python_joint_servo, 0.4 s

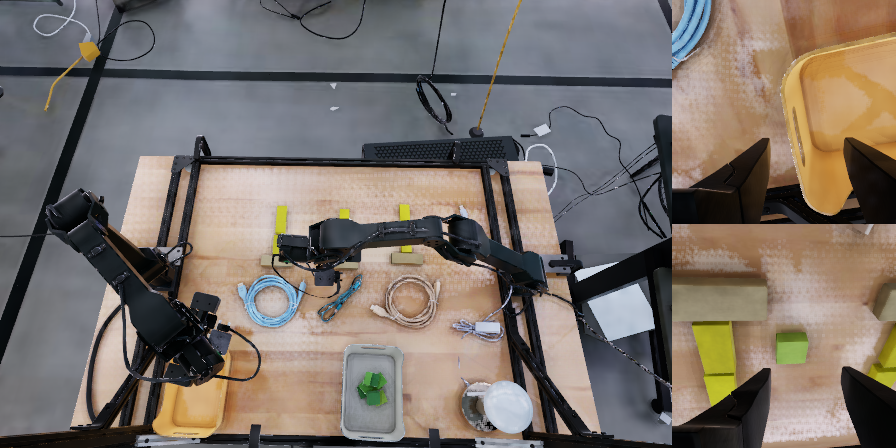R joints 1 140 125 -66 20 -94, 61 53 81, 34 14 -93, -10 99 12, 36. L joints -45 84 62 -69 0 -34, -175 298 126, 1 1 -100, -98 19 -1, 37. Camera -298 11 1043, 41 0 -91, 2 -100 1
right.servo_j([0.014, 2.438, 2.184, -1.148, 0.343, -1.645])
right.gripper.move(0.036)
left.servo_j([-0.784, 1.473, 1.084, -1.197, 0.002, -0.600])
left.gripper.move(0.037)

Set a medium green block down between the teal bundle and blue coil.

right.servo_j([0.377, 2.214, 1.840, -0.959, 0.460, -1.816])
